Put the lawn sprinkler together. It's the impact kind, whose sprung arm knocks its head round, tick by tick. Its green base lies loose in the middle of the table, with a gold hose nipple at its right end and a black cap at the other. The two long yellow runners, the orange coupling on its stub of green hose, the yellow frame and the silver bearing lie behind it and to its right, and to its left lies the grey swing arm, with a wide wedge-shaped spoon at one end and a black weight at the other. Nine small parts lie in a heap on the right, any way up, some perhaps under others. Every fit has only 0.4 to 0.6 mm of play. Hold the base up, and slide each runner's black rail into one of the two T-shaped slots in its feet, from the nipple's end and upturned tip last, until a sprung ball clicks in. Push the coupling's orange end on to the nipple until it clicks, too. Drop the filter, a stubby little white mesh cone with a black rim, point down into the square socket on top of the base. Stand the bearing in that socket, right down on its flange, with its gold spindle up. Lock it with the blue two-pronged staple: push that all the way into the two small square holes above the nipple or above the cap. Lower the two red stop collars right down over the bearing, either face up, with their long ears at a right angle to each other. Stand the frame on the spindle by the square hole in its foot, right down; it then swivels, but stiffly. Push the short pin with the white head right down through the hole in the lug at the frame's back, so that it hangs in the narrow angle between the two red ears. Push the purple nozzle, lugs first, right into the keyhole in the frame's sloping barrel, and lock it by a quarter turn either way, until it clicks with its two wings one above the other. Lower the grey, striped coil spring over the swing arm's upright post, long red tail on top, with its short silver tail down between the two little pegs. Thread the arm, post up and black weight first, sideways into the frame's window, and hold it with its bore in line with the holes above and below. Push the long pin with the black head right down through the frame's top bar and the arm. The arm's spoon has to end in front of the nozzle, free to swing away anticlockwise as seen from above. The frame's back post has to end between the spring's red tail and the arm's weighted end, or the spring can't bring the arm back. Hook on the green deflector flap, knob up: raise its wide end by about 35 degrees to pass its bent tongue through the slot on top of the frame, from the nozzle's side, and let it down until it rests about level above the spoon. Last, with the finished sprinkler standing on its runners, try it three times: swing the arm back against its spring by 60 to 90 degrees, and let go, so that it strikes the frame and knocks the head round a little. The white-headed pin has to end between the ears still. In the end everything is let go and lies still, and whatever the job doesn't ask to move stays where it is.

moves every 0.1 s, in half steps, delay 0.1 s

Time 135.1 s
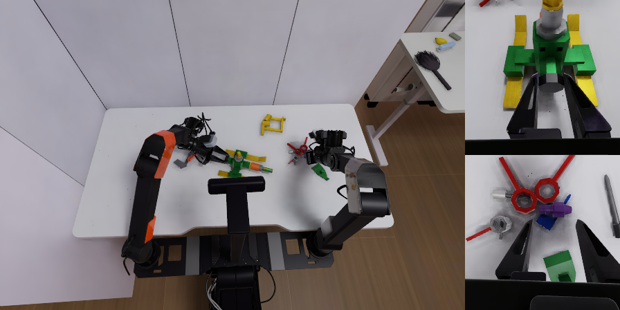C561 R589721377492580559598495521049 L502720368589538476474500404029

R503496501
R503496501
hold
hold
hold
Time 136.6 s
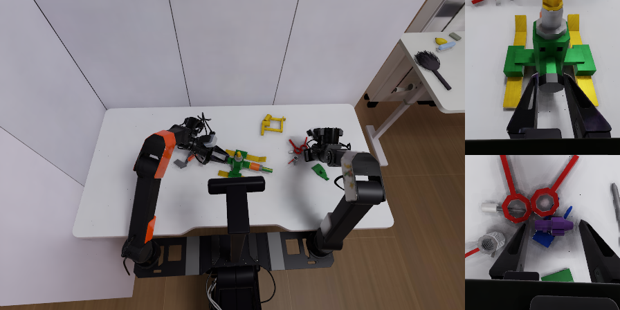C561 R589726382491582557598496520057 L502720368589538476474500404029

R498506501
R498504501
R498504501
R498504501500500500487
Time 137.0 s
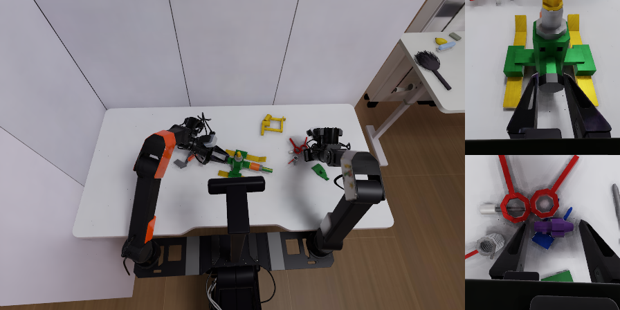C561 R589727382491582557598496520057 L502720368589538476474500404029

R498504501500500500487
R498502501500498500492
hold
hold
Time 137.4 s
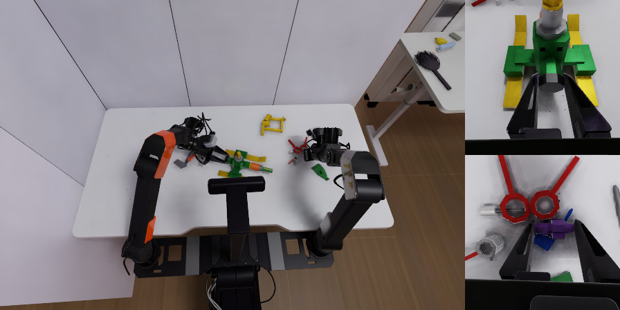C561 R589727383491582557598497520045 L502720368589538476474500404029

hold
hold
R499500498500500500460
R500500500500500500460
R500500500500500500460
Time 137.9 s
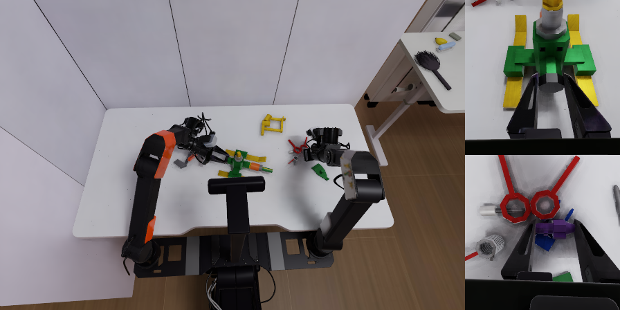C561 R589727383491582557598497520042 L502720368589538476474500404029

R500500500500500500460
R500500500500500500460
R500492500
R500484500
R501468502
R502456504
R502448508506500499490
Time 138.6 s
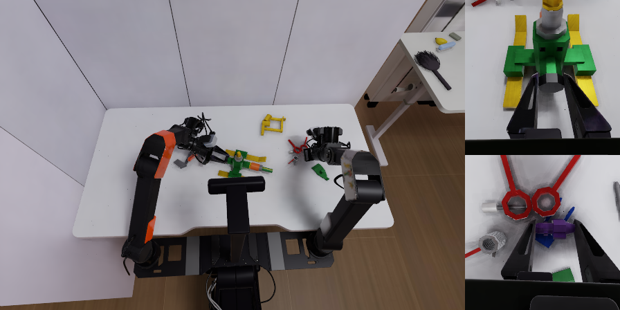C561 R589726382491583555598497520042 L502720368589538476474500404029

R502450508506500499490
R501464506
R501478506
R502490504
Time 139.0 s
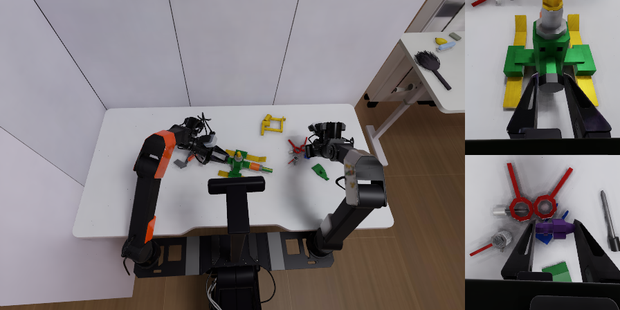C561 R589719382491582556598497520042 L502720368589538476474500404029

R502492504
R502492504
R502492504
R501496502
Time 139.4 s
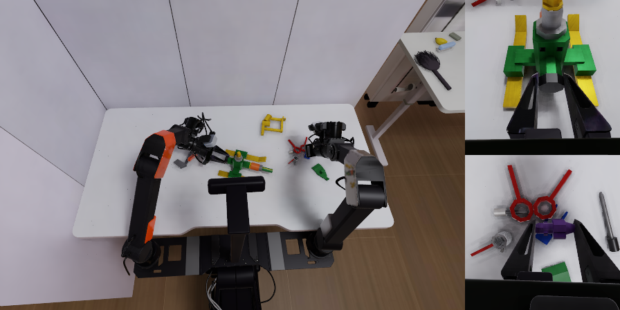C561 R589719383491582557598497521042 L502720368589538476474500404029

hold
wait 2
R489492483505494504490
R478484466508488507490
R465480440512478510490
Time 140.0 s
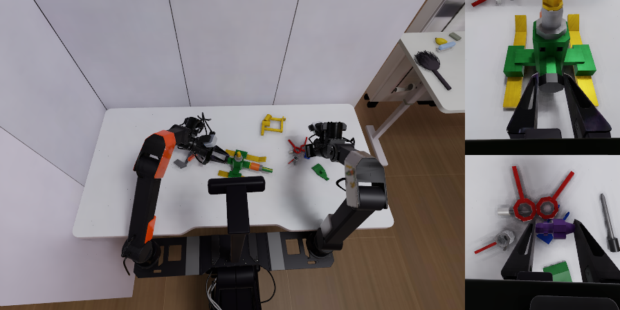C561 R587718381488581558597498523042 L502720368589538476474500404029

R453476425517472511490
R454500418519474511490
R458526418521476510490
R463546420514478509490
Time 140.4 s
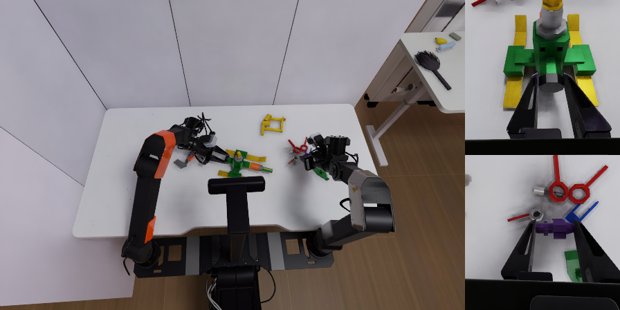C561 R579716369472572563592501540042 L502720368589538476474500404029

R467550423510480506490
R480544452506488504490
R491540473
R496532488
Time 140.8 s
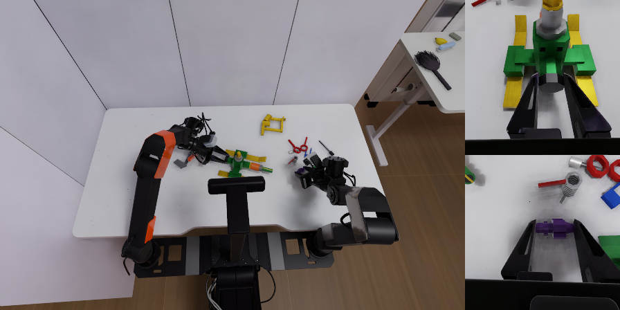C561 R575723358463566566587501549042 L502720368589538476474500404029

R498530492
R497522495
R497514495
R498508496
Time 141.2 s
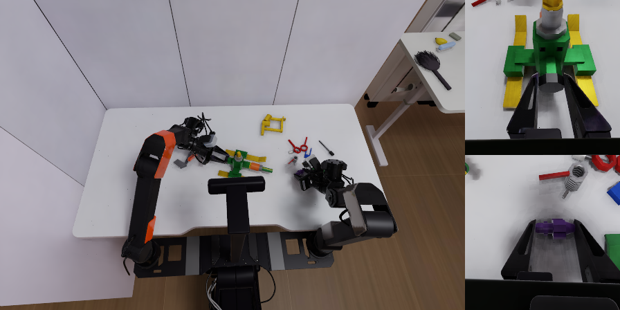C561 R575727358462566565587501549042 L502720368589538476474500404029

R498506496
R498506496
R498506496
R498506496
hold
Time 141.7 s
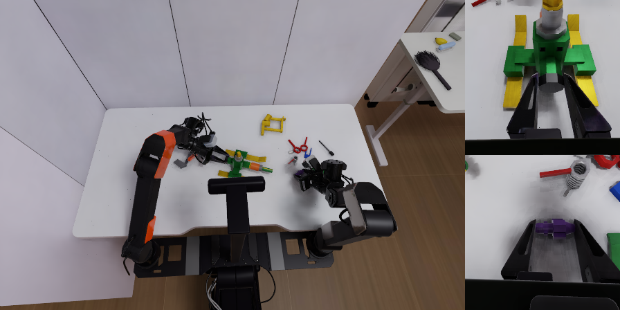C561 R574727357462566565587501549042 L502720368589538476474500404029

hold
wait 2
R500500500500500500514
R500500500500500500512
R500500500500500500510
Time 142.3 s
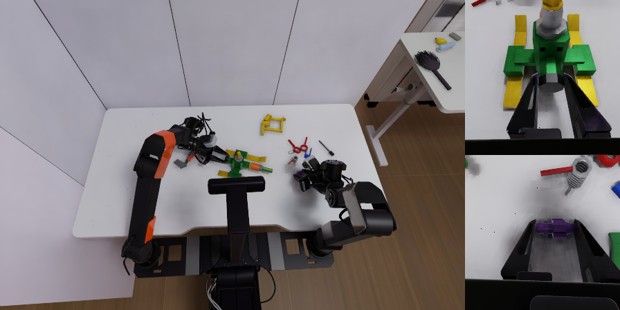C561 R574728357462566564587502550047 L502720368589538476474500404029

hold
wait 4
R505488493
R511478486
R521452496497512499495
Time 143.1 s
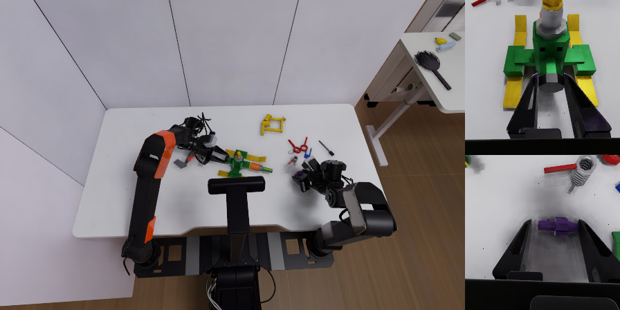C561 R574728355461567563586503551053 L502720368589538476474500404029

R529430512495524498495
R529404530495536496487
R527392536494542496489
R517430541495542496493
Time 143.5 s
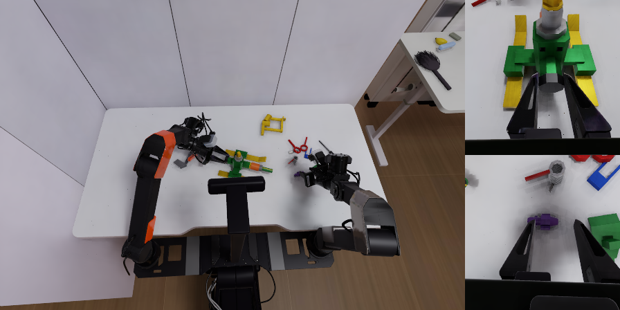C561 R580718356474574562594506533042 L502720368589538476474500404029

R517474545497544495500
R511520539495546494500
R509544536495548494500
R504546534501546493500
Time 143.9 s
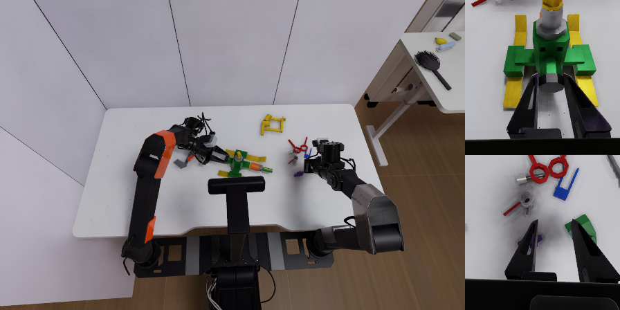C561 R584713364499576565600502498038 L502720368589538476474500404029

R501548529505546493500
R498540521505536493500
R494532514504526495500
R495518507503514496500
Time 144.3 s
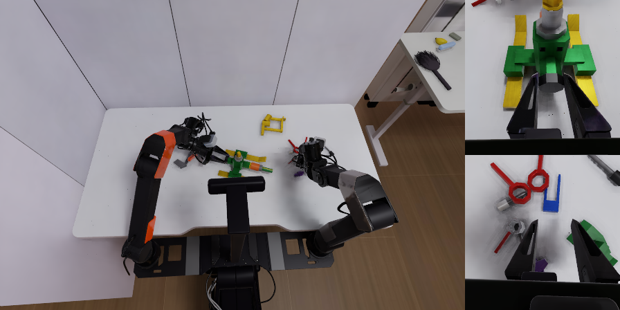C561 R586719370522572566595500468038 L502720368589538476474500404029

R496510502
hold
hold
hold
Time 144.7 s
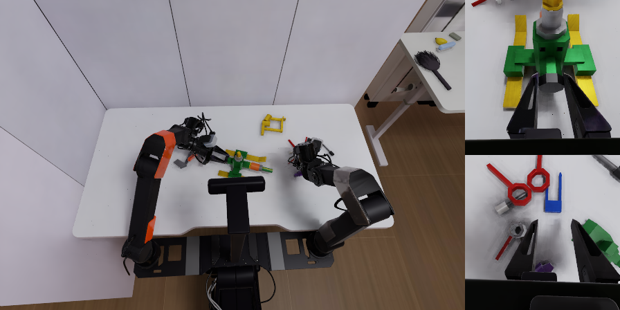C561 R585721370525571565594499465038 L502720368589538476474500404029

hold
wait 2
R505512511
R509522522498500501500
R514532527496500502495
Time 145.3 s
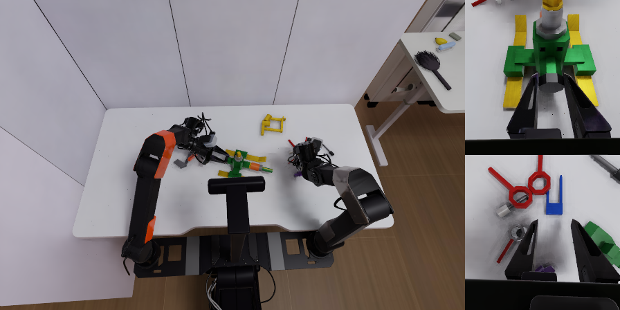C561 R585722372525570566594500465038 L502720368589538476474500404029

R516534528496500500495
R515528520
R510522511
R506512504
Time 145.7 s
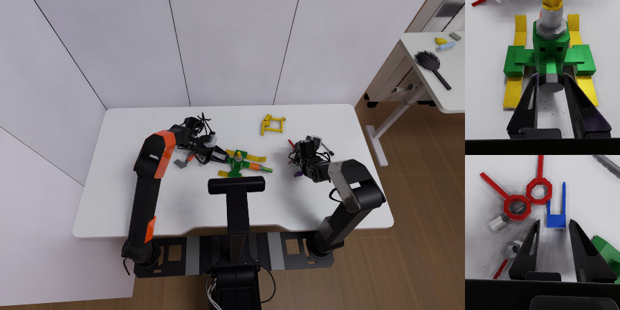C561 R587726376525571566594499465033 L502720368589538476474500404029

R505506502
R504502500
hold
R503500501500500500467
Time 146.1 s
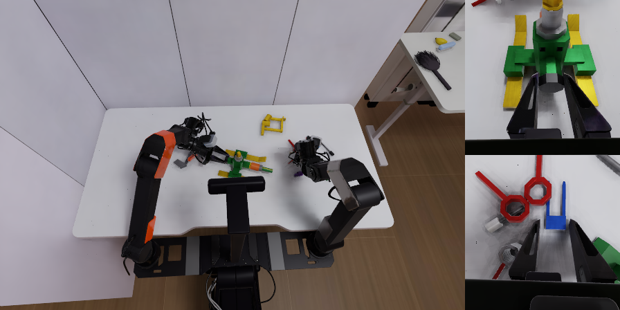C561 R587727376525572565594499465033 L502720368589538476474500404029

R503500501500500500467
R503500501500500500479
R502500499500500500479
R500500500500500500479
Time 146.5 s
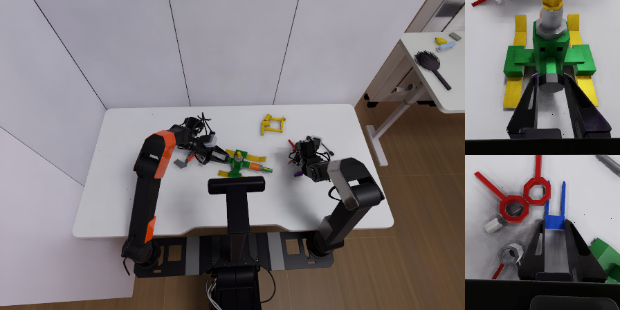C561 R587727377525572565594499465022 L502720368589538476474500404029

R504496498
R507494496503500501490
R508486498
R508480498
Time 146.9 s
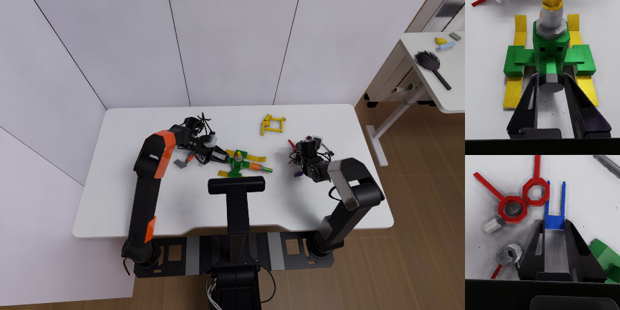C561 R588727376525571565594499465022 L502720368589538476474500404029

R503466501
R500452504
R499450507
R497452508
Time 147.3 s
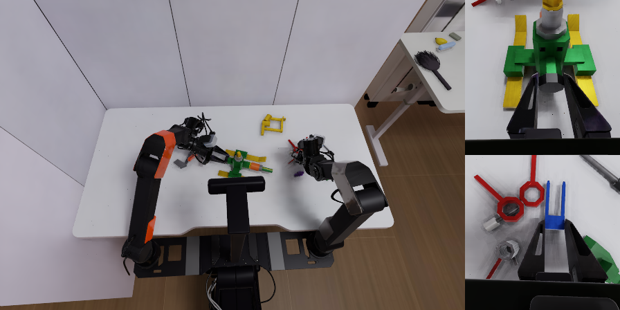C561 R589723375525572564594498465022 L502720368589538476474500404029

R498468505
R498482505
R499490503
R499492503
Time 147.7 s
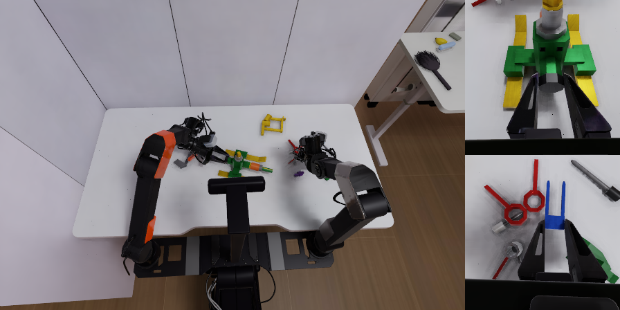C561 R589719376525571565594499465022 L502720368589538476474500404029

R499492503
R499492503
R499494503
hold
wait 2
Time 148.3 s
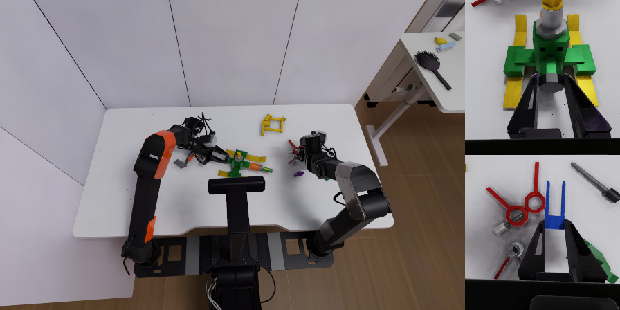C561 R589718376525571566594500465022 L502720368589538476474500404029

hold
R481494503496488500490
R464490505490474498490
R446478508488458499490
R431472506487448500490
R427466502489446501490
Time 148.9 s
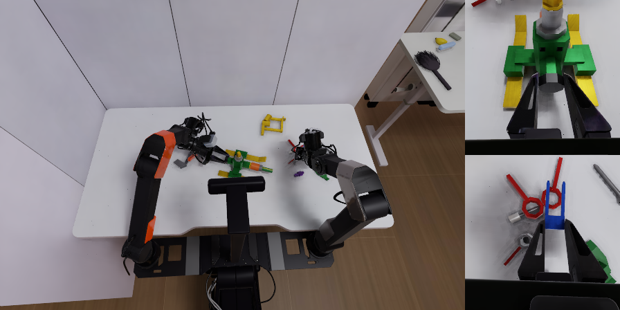C561 R582716377511576564599497486022 L502720368589538476474500404029

R427462497491446500490
R429458489494444501490
R427456486495444503490
R429464480496444502490
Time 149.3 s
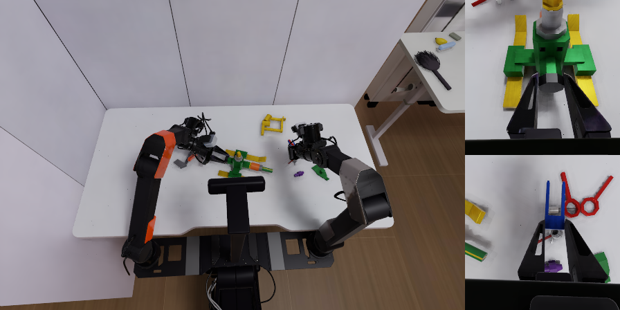C561 R568710375487581557597498525022 L502720368589538476474500404029

R430472477497444504490
R431500475498444505490
R432522477501444506490
R434536471501444506490
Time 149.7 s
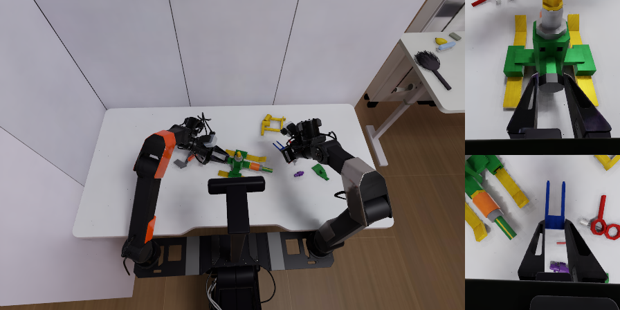C561 R555705371463580548579501561022 L502720368589538476474500404029

R435544466498444505490
R438542462502444508490
R441538460503446510490
R445536458503450510490
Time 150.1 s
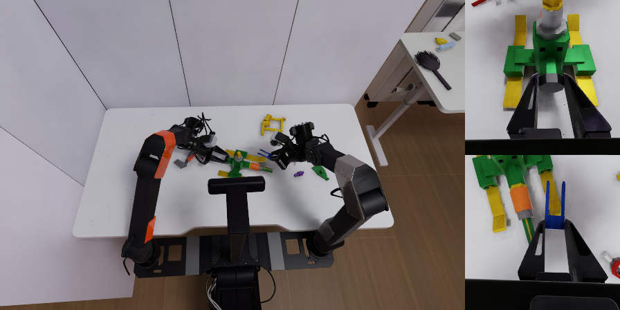C561 R542710365442575532549501587022 L502720368589538476474500404029

R446530460505452511490
R454524476502472508490
R462518492498490501490
R476512497
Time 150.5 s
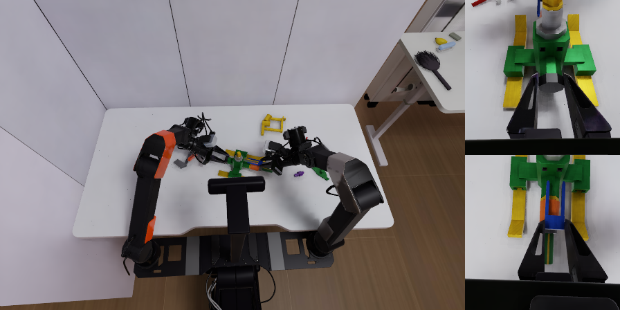C561 R533713360431569519526499597022 L502720368589538476474500404029

R487510496
R495506498
R497504499
R497504499
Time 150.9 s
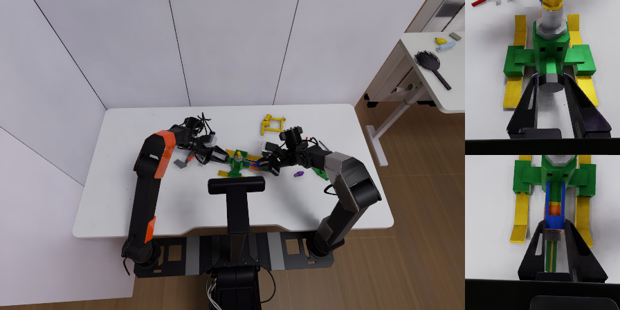C561 R531714360430570518524499597022 L502720368589538476474500404029

R497506499
R497506499
hold
hold
hold
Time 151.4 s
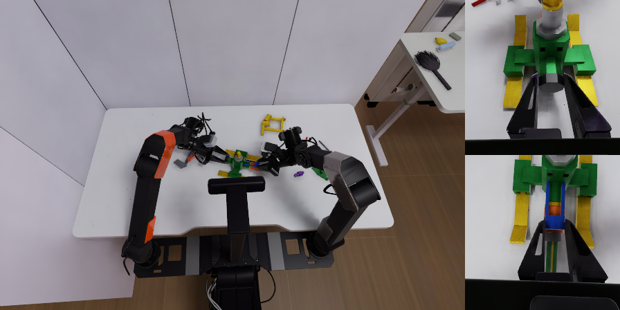C561 R531714360431570517524500597022 L502720368589538476474500404029

hold
R502498499499500503490
R504496498500502504490
R504494500
R504496498502502504490
R503494501
R504496500
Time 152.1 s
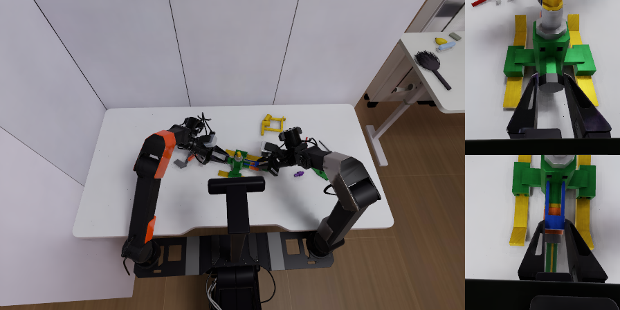C561 R531714360430569518525500597022 L502720368589538476474500404029

R504496500
R504498500
R504498498
hold
hold
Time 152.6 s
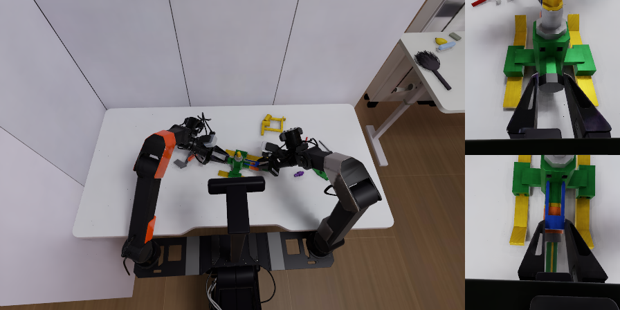C561 R531714360429568519525500597022 L502720368589538476474500404029

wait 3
R498498501
R496496502
R493496504
R491498505
R488500504
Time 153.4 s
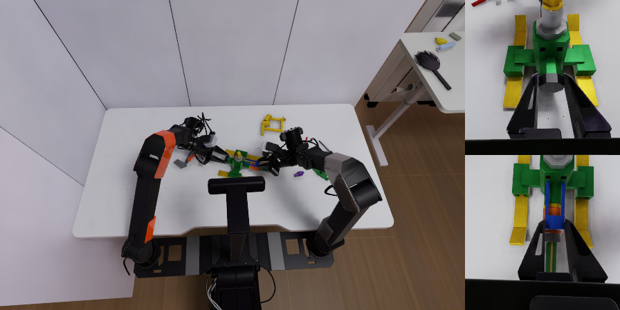C561 R531713360429568519526500597022 L502720368589538476474500404029

R488500504
R486500503
R485500506
R486502503
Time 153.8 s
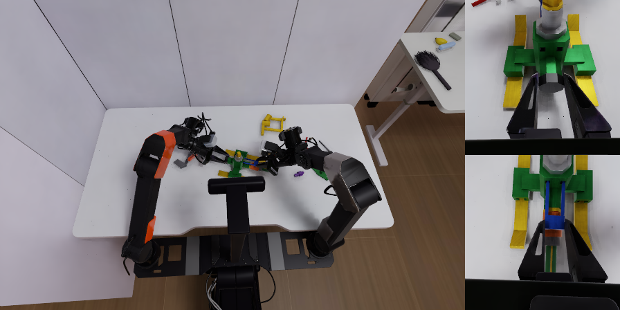C561 R530713361429568519526500597022 L502720368589538476474500404029

R484500504
R484500504
R490498503
R493498504
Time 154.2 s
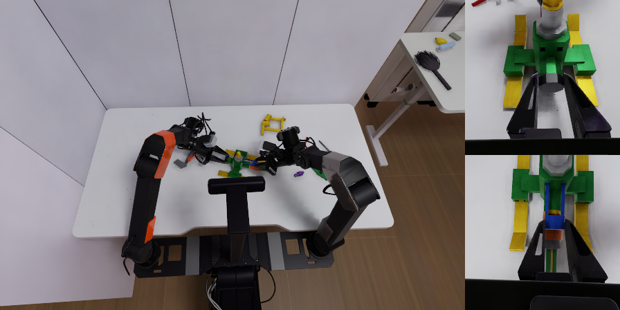C561 R529713361430568519526500596022 L502720368589538476474500404029

R495498503
R495498503
R495498503
R496498502
hold
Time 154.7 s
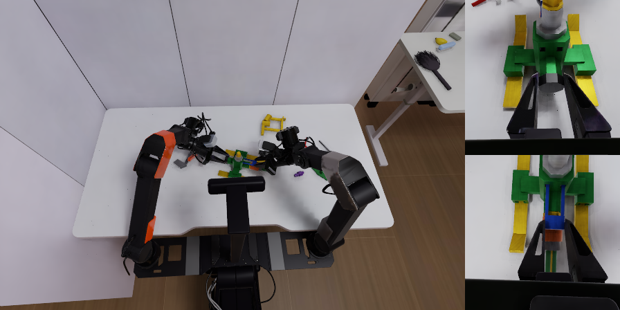C561 R528713361430568519526500597022 L502720368589538476474500404029

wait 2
R494498501500500500507
R490498503
R482498505
R479500506
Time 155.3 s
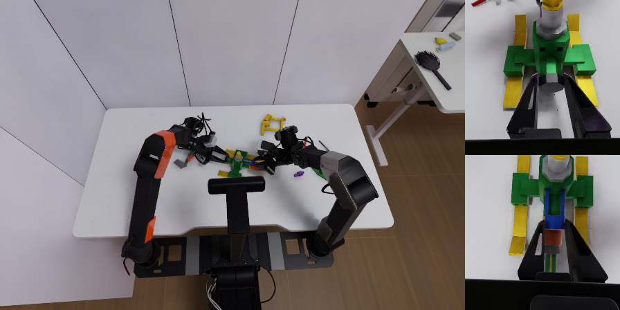C561 R527713361430568519526500597022 L502720368589538476474500404029

R474500507
R476500506
R480500506
R482500505
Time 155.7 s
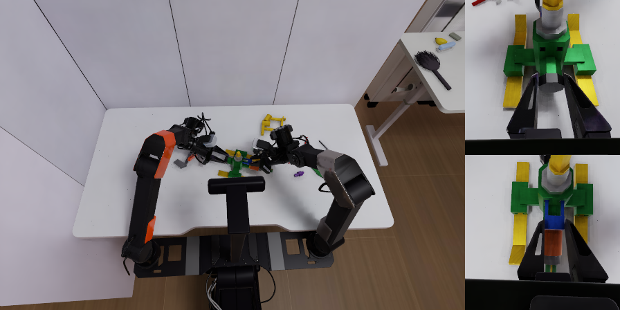C561 R523713363430569519526500596023 L502720368589538476474500403029

R482500505
R480498506
R486498503
R487498502
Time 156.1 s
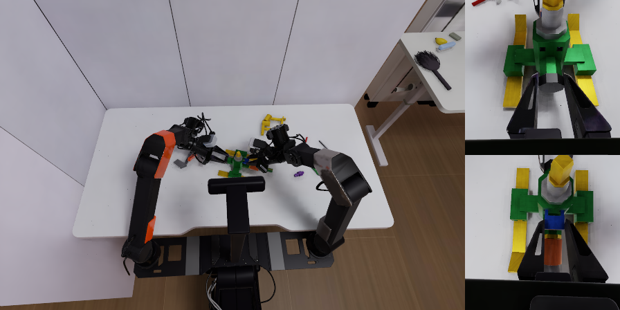C561 R520713363430569519526500597023 L502720368589538476474500403029

R488500504
R492500502
R496500500
R496498500
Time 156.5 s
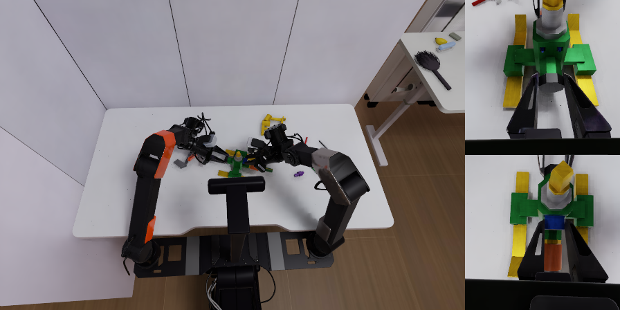C561 R519713364430569519526500597023 L502720368589538476474500403029

R496498500
R496498500
R496498500
R496498500
R496498500
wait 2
R497498499500500500514
R498498501500500500512
